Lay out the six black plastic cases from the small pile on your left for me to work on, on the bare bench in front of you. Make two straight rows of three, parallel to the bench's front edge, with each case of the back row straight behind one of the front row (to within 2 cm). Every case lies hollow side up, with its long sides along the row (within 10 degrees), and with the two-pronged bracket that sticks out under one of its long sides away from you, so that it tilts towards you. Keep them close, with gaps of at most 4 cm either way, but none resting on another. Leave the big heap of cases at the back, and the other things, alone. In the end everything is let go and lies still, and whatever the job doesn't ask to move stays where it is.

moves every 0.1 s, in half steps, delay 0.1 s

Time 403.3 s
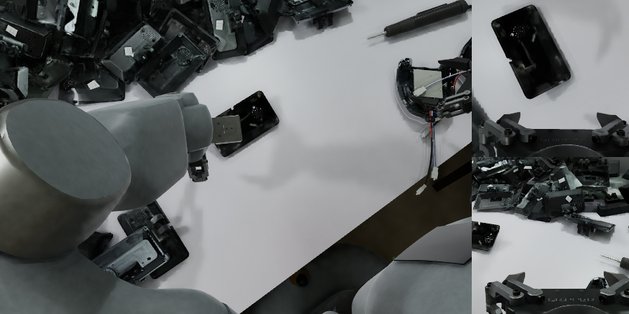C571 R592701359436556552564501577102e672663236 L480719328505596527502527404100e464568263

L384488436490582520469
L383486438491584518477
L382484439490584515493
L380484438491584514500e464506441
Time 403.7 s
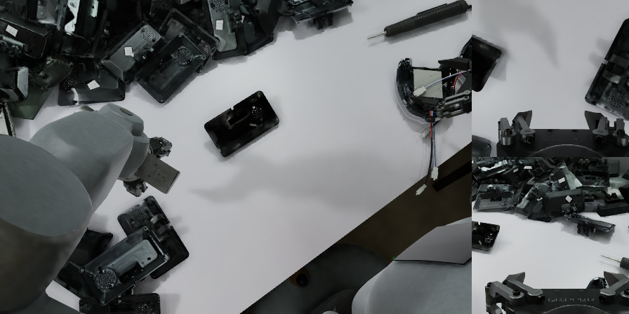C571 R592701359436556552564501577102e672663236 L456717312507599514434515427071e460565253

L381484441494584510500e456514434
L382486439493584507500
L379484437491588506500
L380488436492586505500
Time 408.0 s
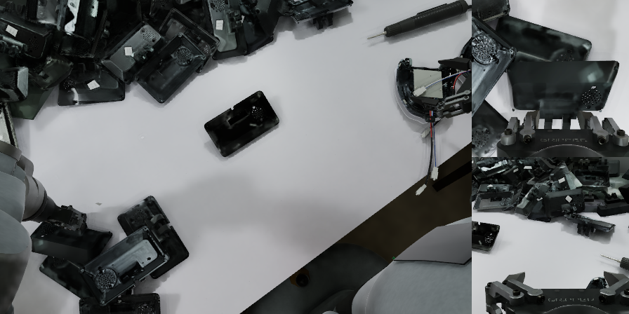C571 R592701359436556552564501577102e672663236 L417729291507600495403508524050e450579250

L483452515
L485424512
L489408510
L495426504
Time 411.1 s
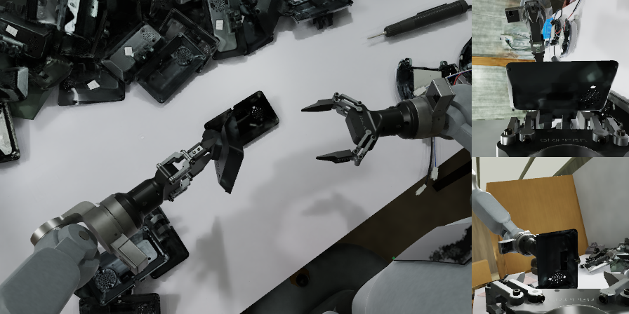C571 R529688324402493483482521596102e662685269 L495691321574516565493598484050e437598223

R469496490 L575486519503496457490e500570545
R483498496 L545496512502498475490e504546531
R493502500 L517494506503498488490
L508500503
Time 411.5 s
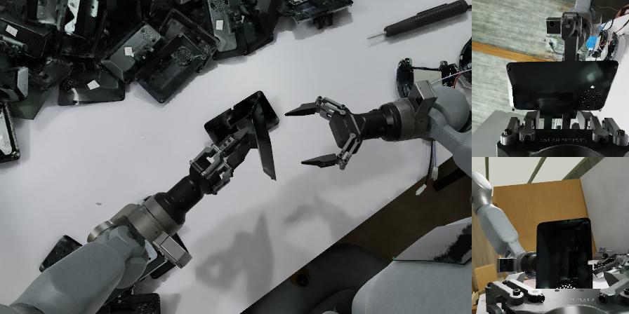C571 R523687322402490481479521596102e657689271 L509688324574494567520597487050e437610232

hold
hold
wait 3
R500500500501500498500
R494500498503500495500
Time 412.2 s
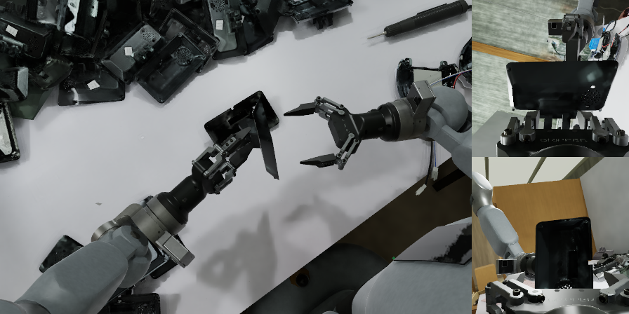C571 R523688322402491481479521596102e657689271 L509689324574493567520597487050e437611232

R489498495504502493500
R477496492504502493500
R469496490
R461492490
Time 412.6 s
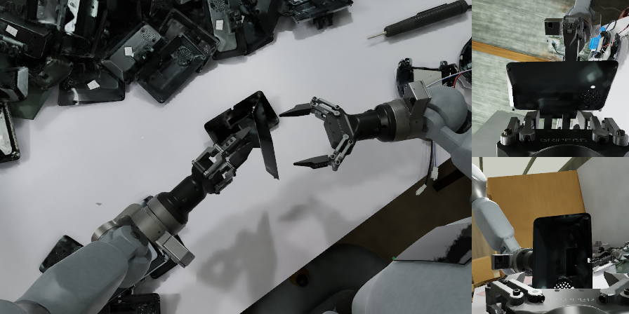C571 R519688321402496482482520596102e656689271 L509689324574493567521597487050e437611232

R459492490
R461494490
R467498493
R477500495
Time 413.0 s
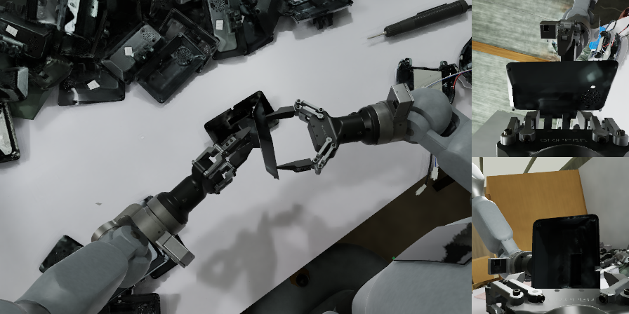C571 R512687319402496482481519596102e652692273 L509689324574493567521597487050e437611232

R485500498e500500514
R494500498501500498465e506498513
R498500499501500498465
R500500500500500500473
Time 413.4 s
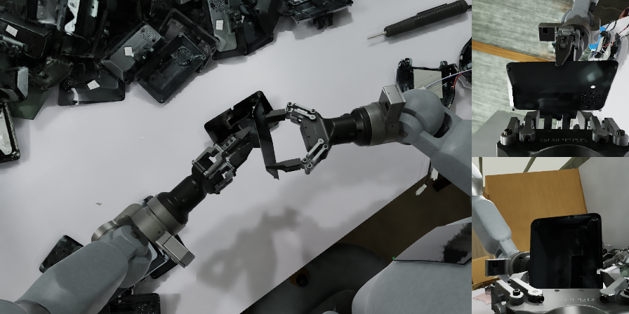C571 R509687319402496482482520596087e650692274 L509689324574493567521597487050e437611232

R501498498500498500481
R502498497500498500481
R502498497500498500481
hold
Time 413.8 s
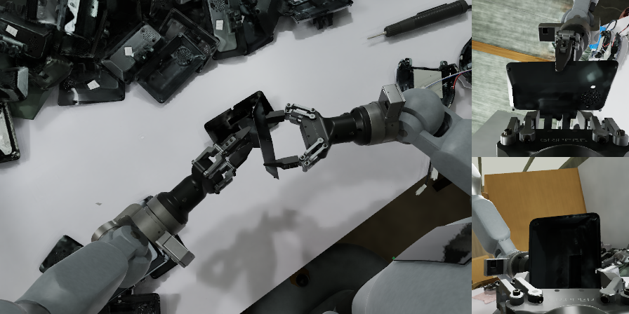C571 R509687319402496482482520596087e650692275 L509689324574493567521597487050e437611232

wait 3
L500500500500500500520
L500500500500500500520
L500500500500500500518
R498500503 L500500500500500500506
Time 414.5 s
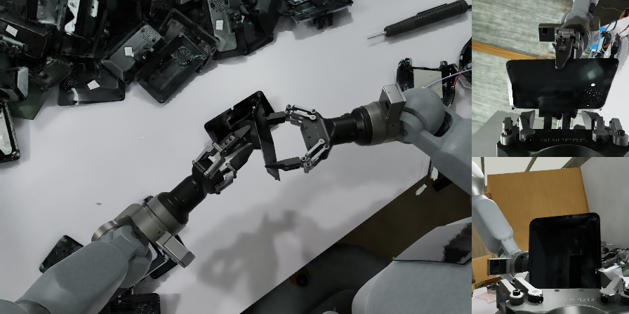C571 R509687319402496481480520596087e651692275 L509688324574493567521597487068e437611232

R498500503
hold
hold
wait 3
R504500500 L493502493500500500532
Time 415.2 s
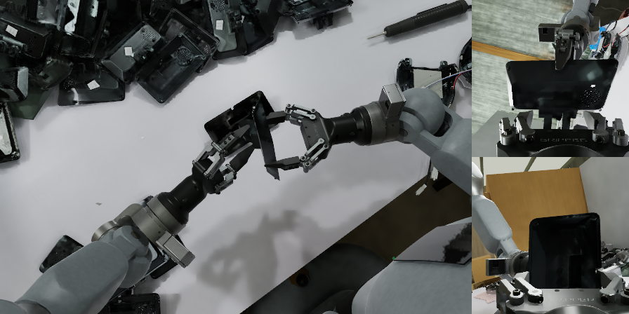C571 R509687319402496481481520596087e651692275 L509688324574493567521597487069e437611232

R511500502 L485502486500500500532
R519504507501502498490 L469504471497500501524
R526506512505502496490 L456504460497500501508
R529518528516504486490 L450508459490500505500
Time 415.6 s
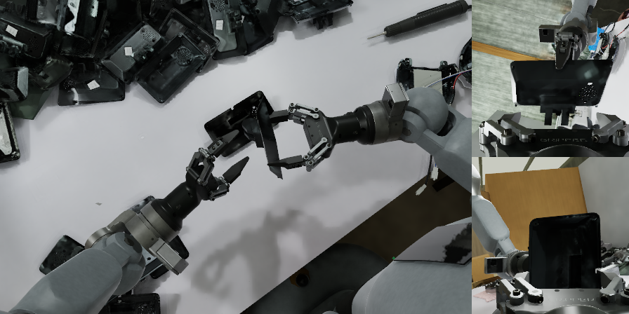C571 R511687320402497482482519596087e652691275 L505689320574493567521597487100e437610229

R530530543524506477490 L452514460479500508500
R537544569535506463490 L454516461460498510500
R542550583545504455490 L455520459445494515500
R546550596551500449490 L454518457436492519500e528366482
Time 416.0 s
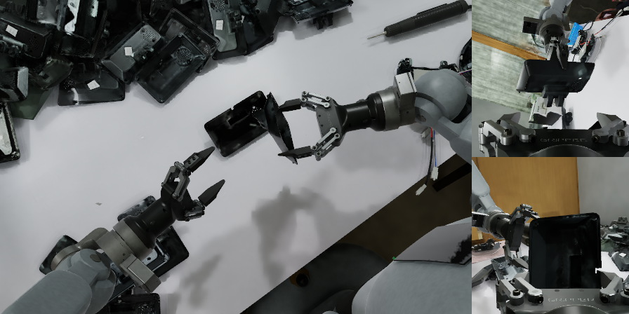C571 R518696330403521487487503599087e659687283 L495694312572514568515593465100e438599221

R547554594550498447490 L455520452432488521500e545350526
R547552594549492446490 L455524448431484523500
R545554590544488445490 L454526445431482523500
R546556596543484444490 L454528442433478526500
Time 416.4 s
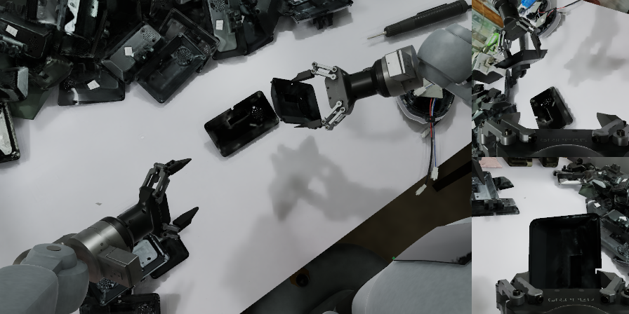C571 R529709351422563500478472593087e663678308 L482700303557560556510563423100e450569228

R548562597540484440490 L450528445436474530500e592404575
R545562590534484443490 L452532441437470531500e584428558
R538560578527482451490 L453526447442468532500
R527562558516486463490e456490548 L452526448444466536500
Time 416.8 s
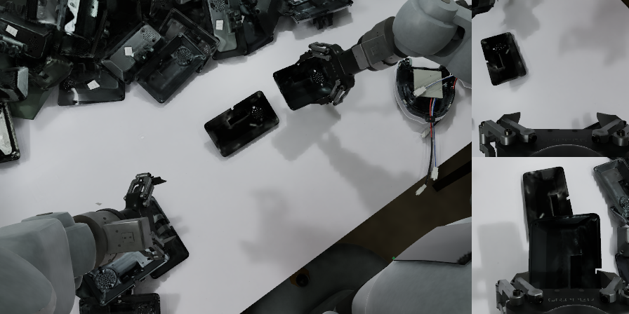C571 R537720366448585510457464582087e659670327 L471706293533588535518531407100e465553243

R519560541510492473490e464506522 L449528449448464538500e557484555
R508552514503496488490 L452528448451464540500e528502539
R502540504 L456528451454462542500
R502528501 L455530455459466543500
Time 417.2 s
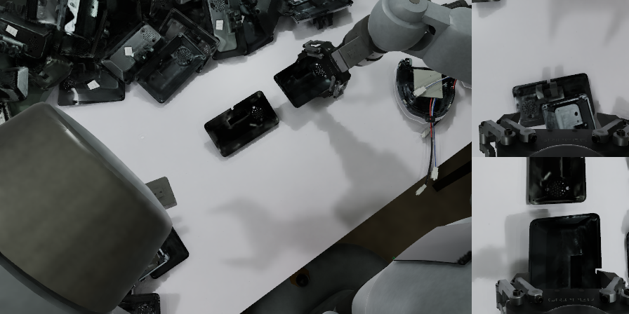C571 R540730374461591514447465577087e653669333 L459711283499600504541504409100e477550256

R504522498 L451534457465468544500e495554563
R503512499500500500516 L459536467476476534500e457558530
R503508499500500500516e496512491 L476538478484484521500
R503504499498500499514e495512490 L484526488492492512500
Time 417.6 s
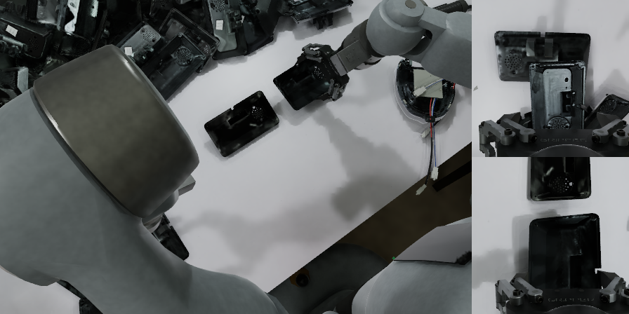C571 R540733374461591514447465577097e652670332 L449719274473594478560498420100e477559268

R501504498498502499505 L490516496e478522500
L496506500e480510490
R501504498 L500504500
hold
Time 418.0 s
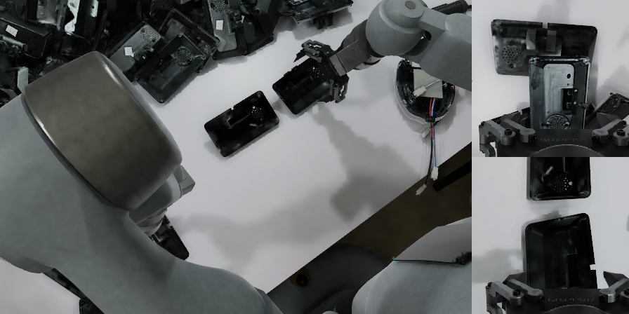C571 R540733374461591514447465577102e652672331 L448720273471593477561499421100e475563270

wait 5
R503490499 L497514498497502501500
R506480499 L493528493
R514454497 L490538489496502502500
R519434496 L487540487
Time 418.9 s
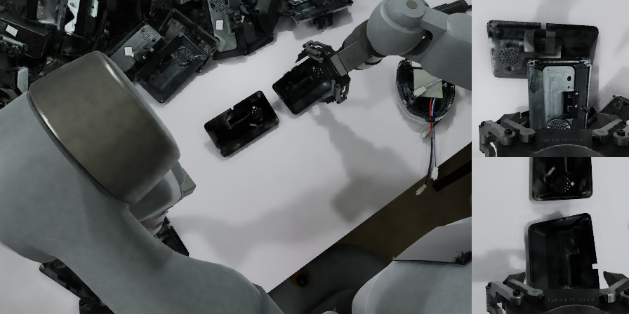C571 R542731372462592513447467578102e653670331 L447725272471592476559498420100e473567272

R518422497 L487536487e475536503
R517422496 L486530489e475528498
R511440498 L492522495
R506458502 L495514497
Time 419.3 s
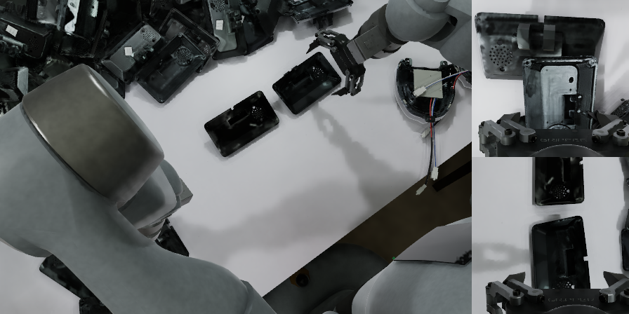C571 R545719371462591513447467578102e657666333 L445731270470592475559498420100e470572273

R503480499 L497506498
R501490503 L498502496
R500494500
R500494500
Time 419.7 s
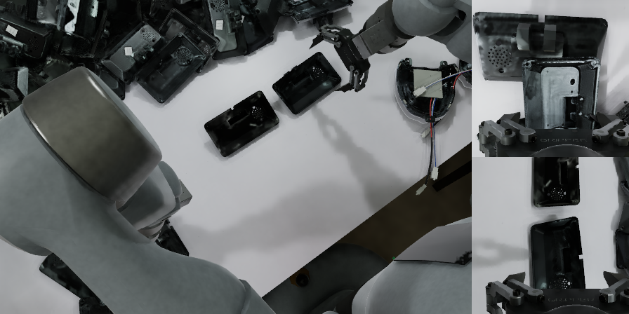C571 R546715371461591514447466578102e658665334 L445732270470592475560498420100e470573274

R499496502
R499496502
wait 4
L500500500500500500464
L500500500500500500464
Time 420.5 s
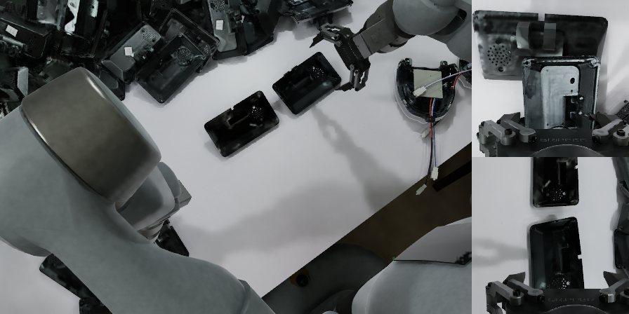C571 R546715372461591514447466578102e658665334 L445732270470592475560498420097e469573273

L500500500500500500473
L500500500500500500481
L500500500500500500481
L500500500500500500481
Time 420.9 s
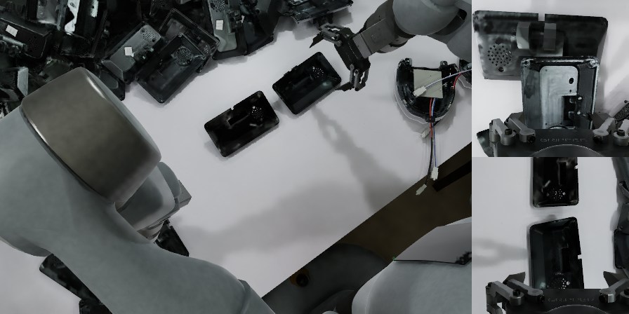C571 R546715372461591514447466578102e659664334 L445732270470592475560498420085e470572273

R511496505 L500490500
R522494509 L500482500
R552486523 L499458502
R571480533 L499440502
R600470552e581424485 L499428502
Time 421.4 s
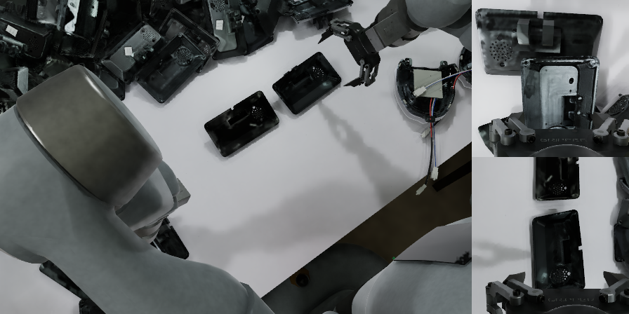C571 R554712375461591513447466577102e665658332 L444725270470592475560498420085e471567271

R613468557e588406480 L502430501
R613472560 L500448500
R598478550 L500466500e504474479
R567486533 L501484498e499490487
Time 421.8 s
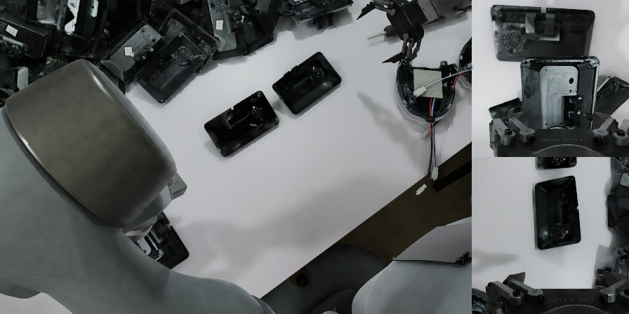C571 R571706384460591513446465577102e677645329 L444715270470592475560498420085e475559266

R544494523 L502494501
R521500508
R511504505e506486499
R503504502
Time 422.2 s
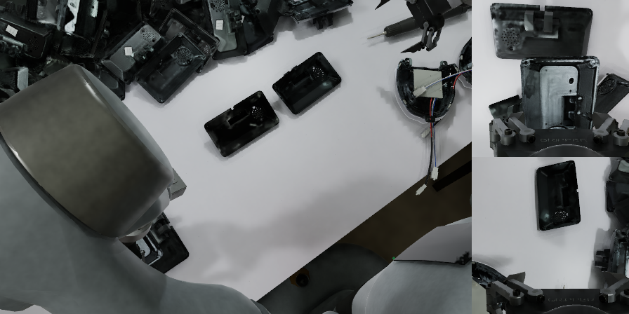C571 R579704387461591514447465577102e682638327 L444714270470592475560498420085e475558265

R502504501
hold
R502504501
R502504501
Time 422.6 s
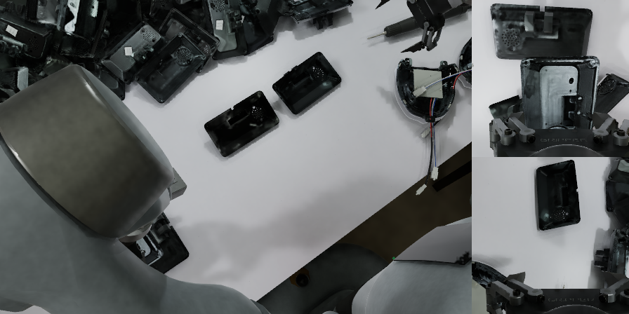C571 R579704387461591514447466577102e682637327 L445714270470592475560498420085e475558265

hold
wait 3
L507502507499508497490
L514502511499516494490
L533506526497536486490
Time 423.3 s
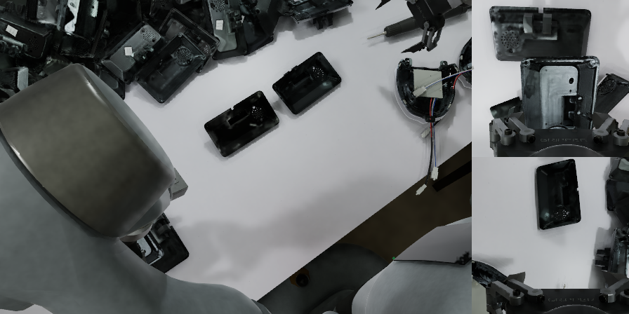C571 R579704387461591514447466578102e682638327 L446714271470593476555496417085e475557265

L549508536496554481490
L565510546495570478490e485500486
L573510549493578477490e470504476
L583514553496580476490
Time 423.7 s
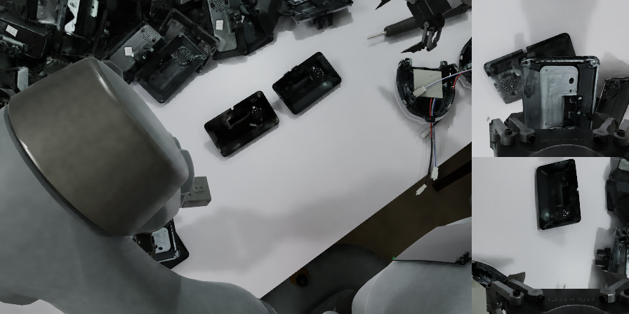C571 R579704387461591514447466578102e682638327 L457716280475596486509488401085e476557265

L581514551497584479490
L580512549497586482490e482512495
L577510551500584486490e463520484
L580516549501582487490
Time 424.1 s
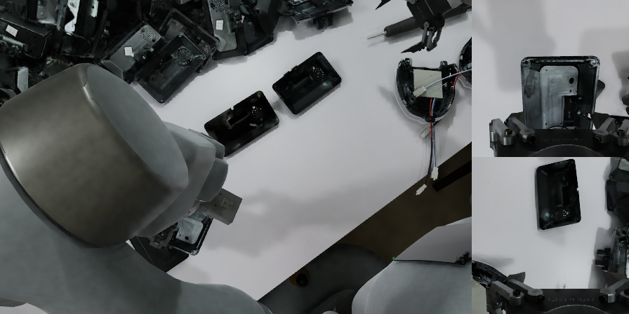C571 R579704387461591514447466578102e682638327 L471718292482598499448489415085e475558265

L583516545502584489490
L580514546502586494490e484524511
L579514548502586497490e467536503
L582516550507584497490
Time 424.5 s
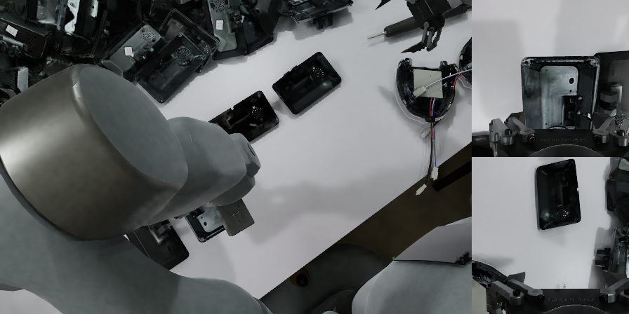C571 R579704387461591514447466578102e682638327 L485720302487599509410493456085e474561267

L580514549507584500490
L579514543508584505490e494534525
L577514547509584508490e479544518
L580516546511582509490
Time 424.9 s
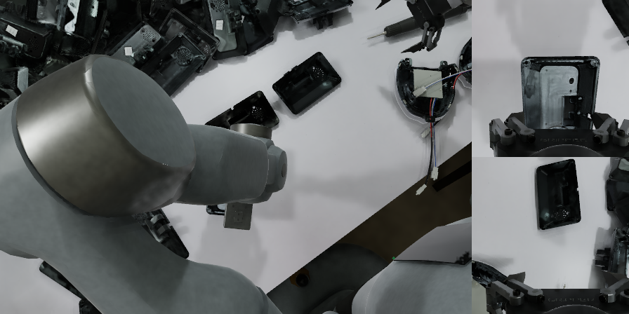C571 R579704387461591514447466578102e682638327 L500722314494597521402490517085e474565272

L577514551514584511490
L570520547513576513490e509540534
L559526542514568516490e493552529
L546536532510548511490
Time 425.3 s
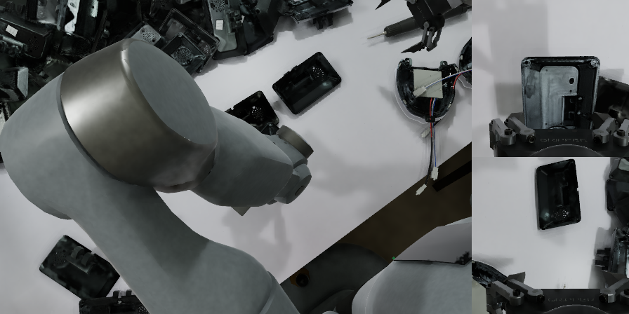C571 R579704387461591514447466578102e682638327 L515725324501594533429478567085e477572279

L531540522506532509490
L512542510504516505490e474562512
L501542503e450570497
L498532499
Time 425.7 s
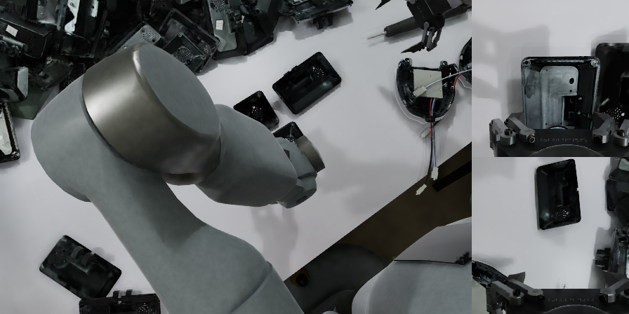C571 R579704387461591514447466578102e682638327 L520733328503593537445471579085e475582283

L502518501
L499508502500500500517e474526488
L498506499500500500517e473522487
L498504499498498499514
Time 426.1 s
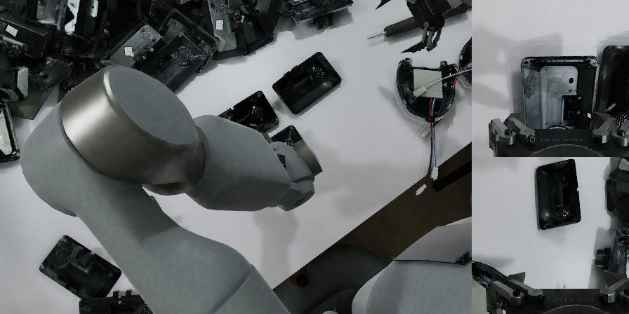C571 R579704387461591514447466578102e682638327 L521735328504593537445471579096e471588282

L500502500500500500505
hold
hold
hold
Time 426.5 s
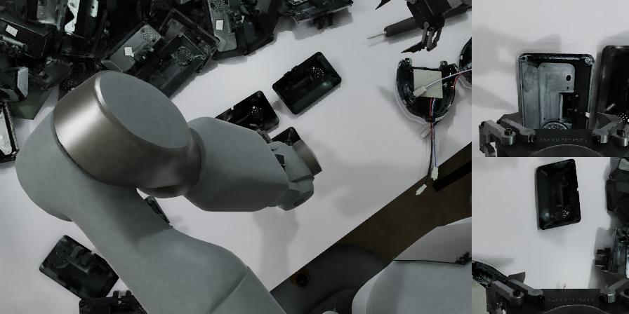C571 R579704387461591514447466578102e682638327 L521735328504593537445471578100e469589281

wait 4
L499492497
L499484494
L498462485e460496463
L498446480e451488447
L494442472498500499500
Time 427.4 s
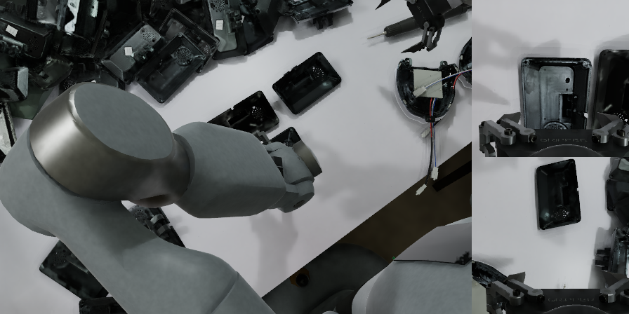C571 R579704387461591514447466578102e682638327 L520731326503593537445471578100e465587277

L485444467497500498500
L453460458492500497500e467452432
L430474451488500497500
L399484443485500498469
